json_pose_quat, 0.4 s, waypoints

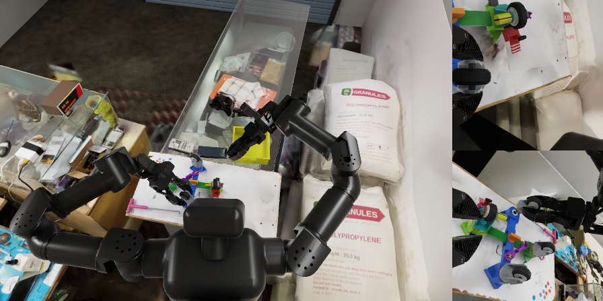R 420 -65 167, -45 69 -56, 89 28 -37, 21. L 265 116 100, -28 -66 -70, -92 40 -1, 40. Camera -159 -7 1091, 55 -3 -84, -2 -100 3
{"right": {"position": [0.420, -0.065, 0.167], "rotation": [0.450, -0.588, -0.661, -0.122], "gripper": 0.021}, "left": {"position": [0.265, 0.116, 0.100], "rotation": [0.320, 0.505, -0.772, 0.215], "gripper": 0.040}}

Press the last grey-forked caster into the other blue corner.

{"left": {"position": [0.265, 0.116, 0.089], "rotation": [0.321, 0.505, -0.772, 0.215], "gripper": 0.000}}
